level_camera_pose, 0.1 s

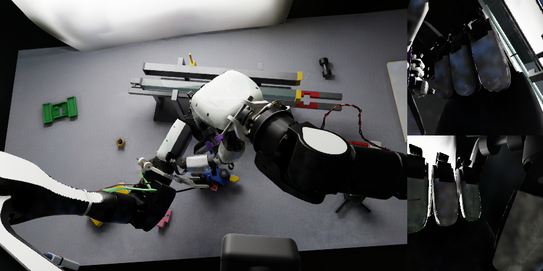R -46 588 168, -69 61 -39, 48 -1 -88, 46, tips 47 109 71, 50 38 76, 23 76 8, 36 74 -7, 49 74 -22. L -16 660 181, 86 -51 -2, 2 0 100, 10, tips 27 -97 61, 26 -60 64, 13 -81 3, 28 -79 -10, 44 -78 -23. Camera 852, -10 95 29, 99 11 0
R489647292431561461548499412046t500500500i500500500m500500500r500500500l500500500 L496665295586449498502500600010t500500500i500500500m500500500r500500500l500500500

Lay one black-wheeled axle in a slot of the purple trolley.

R488647292431559458550497413000 L496665295586449498503500600000
